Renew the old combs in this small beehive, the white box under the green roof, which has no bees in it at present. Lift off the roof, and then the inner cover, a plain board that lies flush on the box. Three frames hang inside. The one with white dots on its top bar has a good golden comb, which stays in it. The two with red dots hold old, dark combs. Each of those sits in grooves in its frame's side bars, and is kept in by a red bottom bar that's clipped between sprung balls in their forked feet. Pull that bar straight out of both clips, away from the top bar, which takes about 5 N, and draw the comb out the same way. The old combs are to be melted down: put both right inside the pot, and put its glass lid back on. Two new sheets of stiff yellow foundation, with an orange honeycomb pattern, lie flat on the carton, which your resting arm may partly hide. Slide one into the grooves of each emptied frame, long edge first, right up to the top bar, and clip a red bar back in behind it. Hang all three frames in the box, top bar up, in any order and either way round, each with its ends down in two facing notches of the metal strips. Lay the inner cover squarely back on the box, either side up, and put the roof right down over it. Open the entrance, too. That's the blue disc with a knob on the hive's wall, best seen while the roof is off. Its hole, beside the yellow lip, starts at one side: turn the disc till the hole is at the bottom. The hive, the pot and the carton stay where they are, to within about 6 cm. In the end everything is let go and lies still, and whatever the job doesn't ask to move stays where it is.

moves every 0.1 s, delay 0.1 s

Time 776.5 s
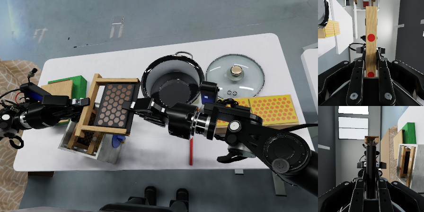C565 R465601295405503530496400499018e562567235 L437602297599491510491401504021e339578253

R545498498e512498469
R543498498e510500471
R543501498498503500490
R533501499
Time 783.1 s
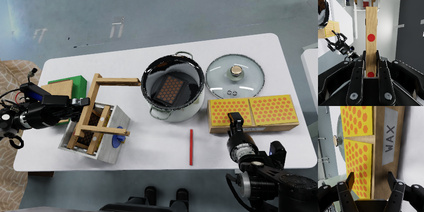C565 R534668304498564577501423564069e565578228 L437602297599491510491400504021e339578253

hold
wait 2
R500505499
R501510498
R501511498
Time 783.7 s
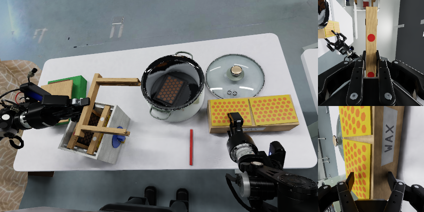C565 R534670304498564577501423564069e565579228 L437602297599491510491400504021e339578253

R500510499
R499506499
R499504497
R499504490
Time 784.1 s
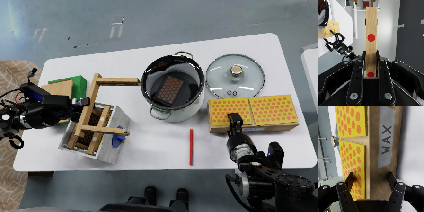C565 R535671305498563578501422563070e564581228 L437602297599491510491400504021e339578253

R499504483
R501504479
R502504479
R502504479
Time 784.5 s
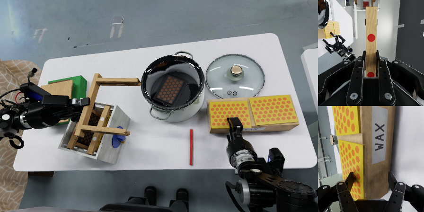C565 R534671299497562578501422563070e565580226 L437602297599491510491400504021e339578253

R502504480
R502504486
R502504492
R502497495499501499500
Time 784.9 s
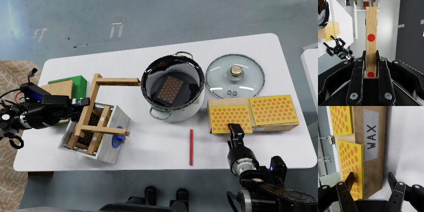C565 R534671296497563578501422563070e566579224 L437602297599491510491400504021e339578253

R502489495
R501490497503502499493
R502493500507502499493e501510489
R499499497507502500495e500516487
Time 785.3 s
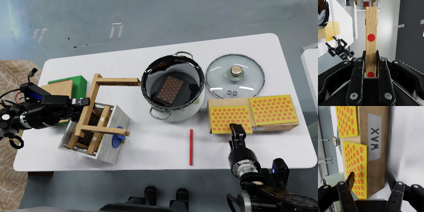C565 R534667296499558581502419558064e566580222 L437602297599491510491400504021e339578253

R501503493505503499500
R500504493506503499492
R499500498508502499492
R500501496508503499495e497523481
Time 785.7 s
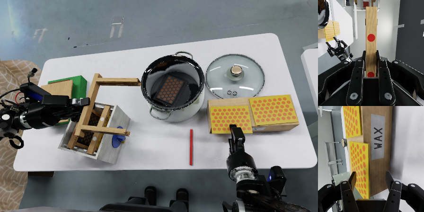C565 R534667295503549587502413549057e565587218 L437602297599491510491400504021e339578253

R499500497508503499500e495526472
R500507490506503499493
R500507489506503500493
R500504493507503500495
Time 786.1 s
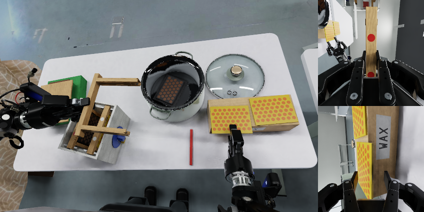C565 R534664296507536593502407536051e563596209 L437602297599491510491400504021e339578253

R499504493507503500500
R499504493507503500495
R499504493507504500495
R498504494507504500500
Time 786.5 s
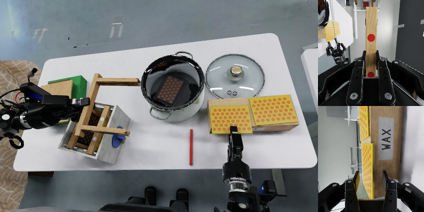C565 R535663295511524596501403524047e557605199 L437602297599491510491400504021e339578253

R497504495507503500500
R498504495506502500490
R499504495505502500490
R499503497504502500493
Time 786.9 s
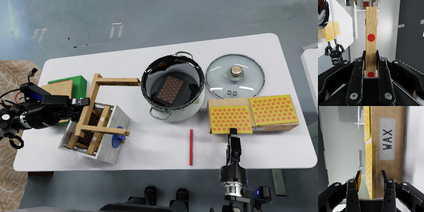C565 R534663294514514598501401514038e549613191 L437602297599491510491400504021e339578253

R498502497504502501500
R498500498505502500500e475515484
R499502497505502500500e472515484
R499505496504502501500
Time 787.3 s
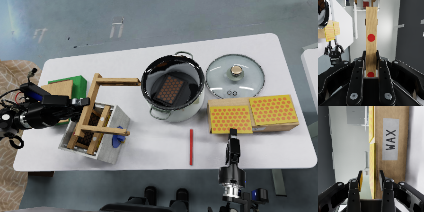C565 R534662294516506598500400506037e541618186 L437602297599491510491400504021e339578253

R499503497503502501500
R499500499504502500500
R498500499504502500500e473511491
R498503498
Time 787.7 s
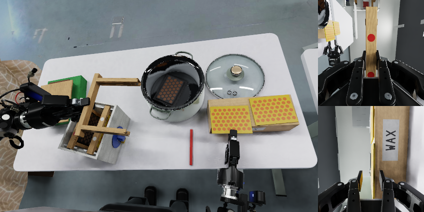C565 R534662294519499598499400500037e533621184 L437602297599491510491400504021e339578253

R498503498
hold
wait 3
R500500507
R500500513500499500500
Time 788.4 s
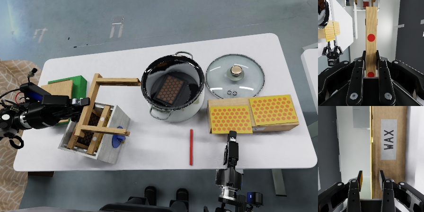C565 R534663294519501598501400500037e530623183 L437602297599491510491400504021e339578253

R501499511
R501499505e495503501
R501500501500500500463e494502498
R499502499500500500463
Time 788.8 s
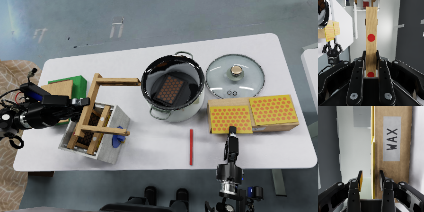C565 R534662297519500598500400500025e529624184 L437602297599491510491400504021e339578253

R499501499500500500475
R500500500500500500494
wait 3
R499485500500498500496
R498471500500497500496
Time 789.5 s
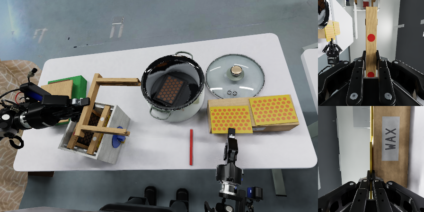C565 R533661297517501598501400500005e531622183 L437602297599491510491400504021e339578253

R493459497502489500496
R487455494502481501496e527472481
R484452493501475500496e533465484
R480452492501473499496
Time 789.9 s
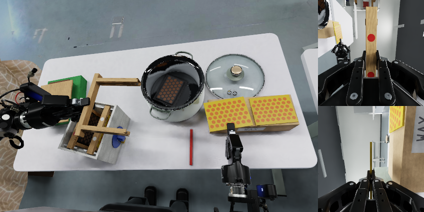C565 R528643296494498600503400498005e540612178 L437602297599491510491400504021e339578253

R479455494501472497496
R477458495500471496496
R474460496499471495496
R471461496499471495496e526469518
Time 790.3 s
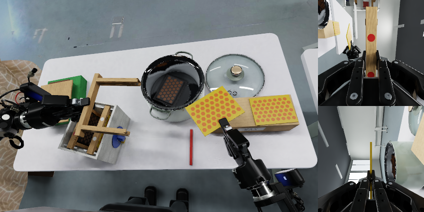C565 R518625293455498589502400499005e554598180 L437602297599491510491400504021e339578253

R468459497499471496496e521475523
R466457498500472497496
R476468499501480497496
R488480501502488498496
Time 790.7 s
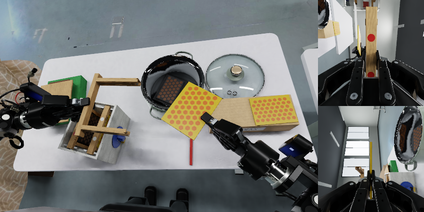C565 R506610292426501567498400500005e562588189 L437602297599491510491400504021e339578253

R492489501500491499496
R492488501500491499496
R492488500501490499496
R492488501501490499496
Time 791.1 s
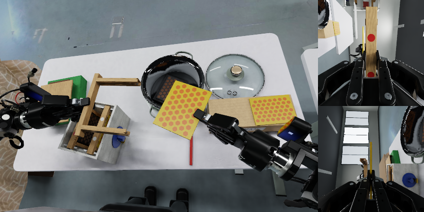C565 R502606291417502556497400500005e565586195 L437602297599491510491400504021e339578253

R493489502501492499496e505491517
R495489502501493499496e505489515
R496490501501493499496
R496491501501494500496
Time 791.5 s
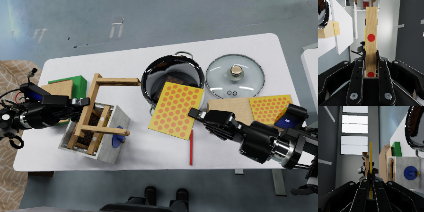C565 R499603291412503546496400500005e566584201 L437602297599491510491400504021e339578253

R495492501500494500496
R495492501500493500496e502493515
R495491501501494500496e502491516
R495491502502494499496
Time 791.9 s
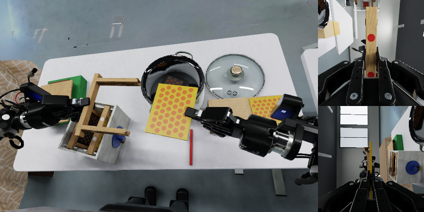C565 R497601290408504538496400501005e567583206 L437602297599491510491400504021e339578253

R495492501501494499496
R494492502500494500496
R489494503500496500496
R485494504
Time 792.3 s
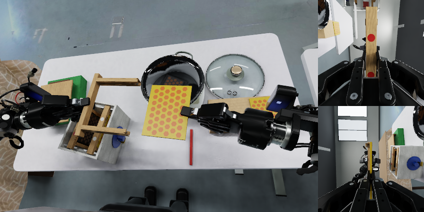C565 R494600290405505531495400501005e567582210 L437602297599491510491400504021e339578253

R489496502
R496499500
hold
hold
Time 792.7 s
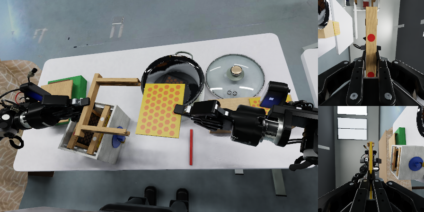C565 R492599291405505530495400500005e567582212 L437602297599491510491400504021e339578253

hold
R495499502
R491499504
R487499503
R486499502
R484499501e500496507
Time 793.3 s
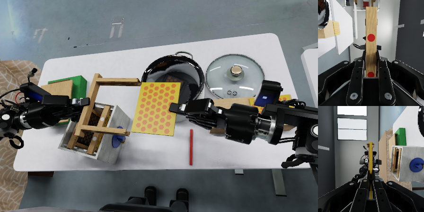C565 R487600292405505531495400500005e567582214 L437602297599491510491400504021e339578253

R484499502e500496508
R484497502
R482499502
R475501503
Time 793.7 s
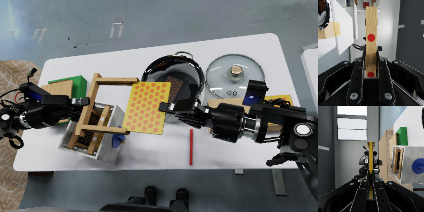C565 R481600293405505531495400500005e566583217 L437602298599491510491400503021e339578253

R468501504
R464500504
R463500504
R465499503
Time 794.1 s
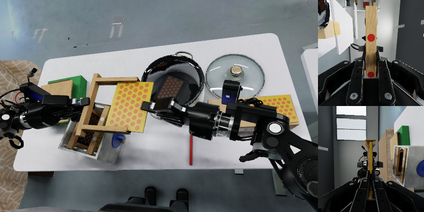C565 R468602296405506531494400500005e564588223 L437602298599491510491400504020e339578253

R467499503
R474499502
R480498501
R490499500500500501518
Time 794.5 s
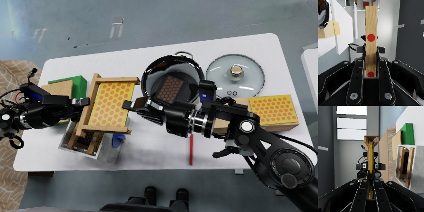C565 R458602297405505531495400500005e561593228 L437602297599491510491400504020e339578253

R496499499500500500518
R499499499500500500514
hold
hold
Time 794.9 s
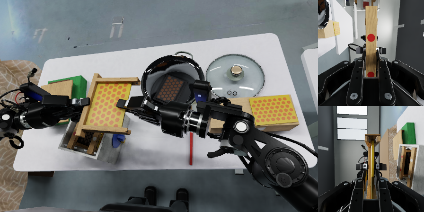C565 R457602297405505531495400500021e561593228 L437602297599491510491400504020e339578253

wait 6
R515499497
R530498495
R535506496499500496500
R533514497498501492500
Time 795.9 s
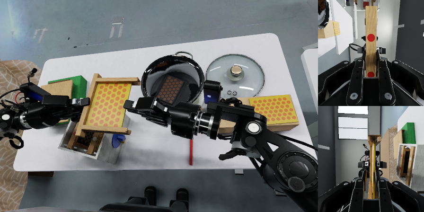C565 R466602295405506530494400500021e563589224 L437602297599491510491400504020e339578253

R532529495498501484500
R533542493497500477500
R531552493497500472505
R529554494498500470505
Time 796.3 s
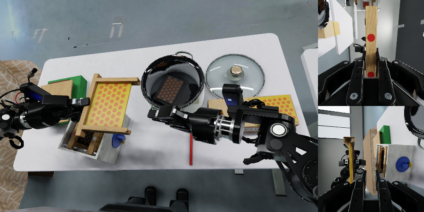C565 R478618292411535530465406505022e566582220 L437602297599491510491400504020e339578253

R522554493498499471506
R518554494497498471500
R514552494497498472500
R512549495497497473500
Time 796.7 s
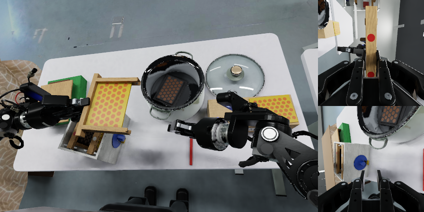C565 R488642289434571526429430509027e566580223 L437602297599491510491400504020e339578253

R507537496498497479500
R503524498499498484500e493496523
R503521498499498486500e492492523
R505518502500498486500
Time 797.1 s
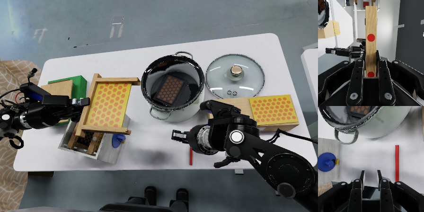C565 R492656287456587521412453510027e563581232 L437602297599491510491400504020e339578253

R504518502500498487500
R505518502499498487500
R505515505500498486500e479472537
R504513506501498486500e474473538
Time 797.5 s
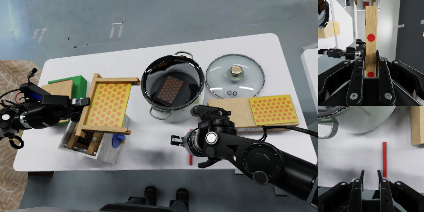C565 R496666284474595516405472511027e557575244 L437602297599491510491400504020e339578253

R503515507501497485500
R503519506501497484500
R501516504500497487500
R499510504500497490500e465489525
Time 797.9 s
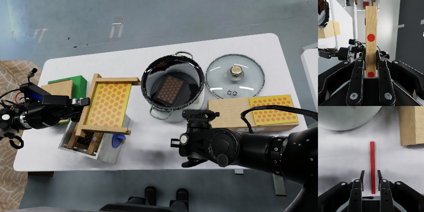C565 R499674285493599515401492510027e545567257 L437602297599491510491400504020e339578253

R499505503501498494500e479492514
R496500504501498499500
R498499502
hold
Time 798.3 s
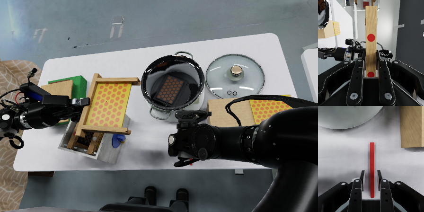C565 R499675285497599515400496509027e539565262 L437602297599491510491400504020e339578253

hold
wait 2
R501508500
R502517500
R502521497e486506508
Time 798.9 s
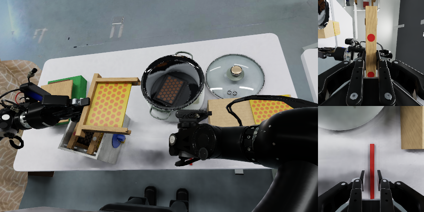C565 R499678286497599516400496508027e538566262 L437602297599491510491400504020e339578253

R500519497e483502510
R498508502
R497502502
R499500500500499499472
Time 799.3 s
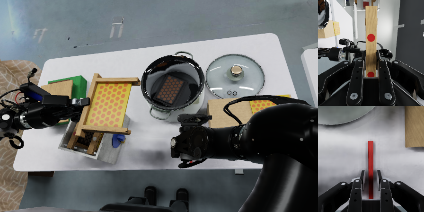C565 R499683285497599515400496509027e535568264 L437602297599491510491400504020e339578253

R500500500500499499472
R500500500500500500483
R501500500500500500491
R500500500500500500491
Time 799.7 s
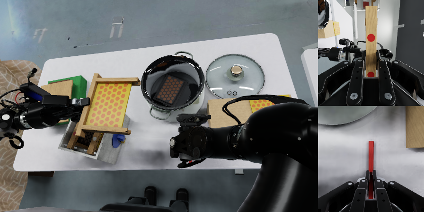C565 R499683285498599515400496508009e535566264 L437602297599491510491400504020e339578253

R500501499500500500491
R500487499500500501491
R499472499500500503491
R496465499502501511491
R493465497502502518491e527469476
R492459495502502523491e536470464
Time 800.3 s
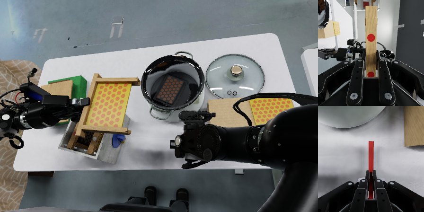C565 R496671283482597515402481508009e543559257 L437602297599491510491400504020e339578253

R490450499504502526491
R489444503504503529491
R488442506504503529491
R487441511505502528491
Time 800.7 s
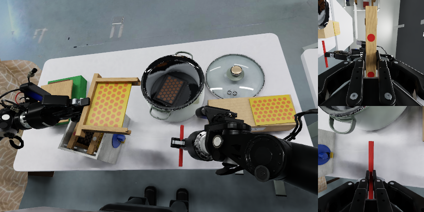C565 R489650282446582519418444507009e556552241 L437602297599491510491400504020e339578253

R486443513505502528491
R488446516504503528491
R489450514503502528491
R492463511502502522491
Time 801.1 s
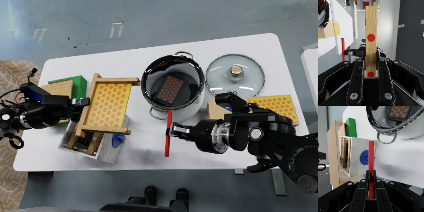C565 R482626288418551525448415503009e561552231 L437602297599491510491400504020e339578253

R495476508501502516491
R494479506501501514491
R493478506501501514491
R491471507501500517491e503514502
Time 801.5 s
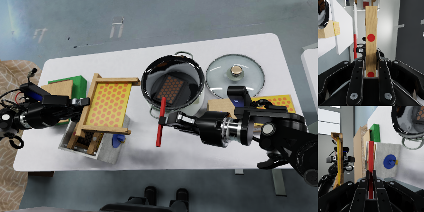C565 R480615291409531528469405502009e562555231 L437602297599491510491400504020e339578253

R489465509501500521491e503519503
R491474508499501518491
R491483505498500514491
R486489503500500508491
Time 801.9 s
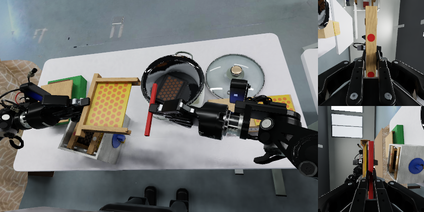C565 R475602295404506528494400500009e563560232 L437602297599491510491400504020e339578253

R482498502e500514504
R487500500e501512501
R497505499
R500504499
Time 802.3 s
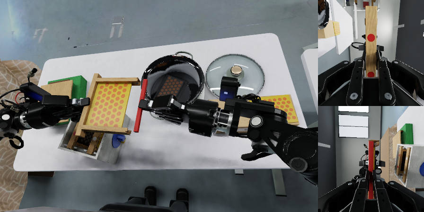C565 R471601295404503528496400500009e563563234 L437602297599491510491400504020e339578253

hold
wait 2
R495502501
R491503502499499501491
R488502501
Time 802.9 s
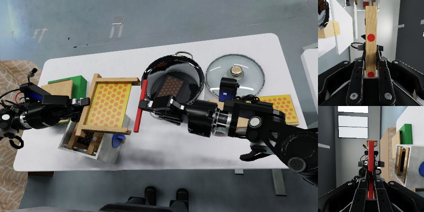C565 R469601296404503528497400500009e562564234 L437602297599491510491400504020e339578253

R488501501e500513502
R492500500e502513497
R495504499
R493504499
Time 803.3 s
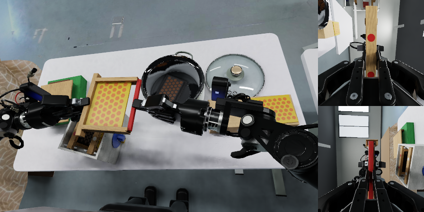C565 R466602296404503528497400500009e562567236 L437602298599491510491400504020e339578253

R492501500
R491500500
R491500500e500510500
R492500500e501511499
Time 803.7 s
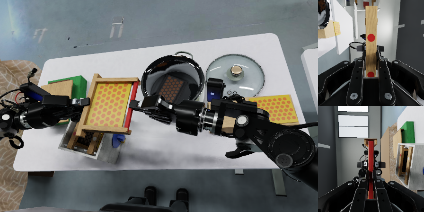C565 R463602297404503528496400500009e562569237 L437602298599491510491401504020e339578253

R496502498
R498502499
R499500500500500500517
R499500500500500500517
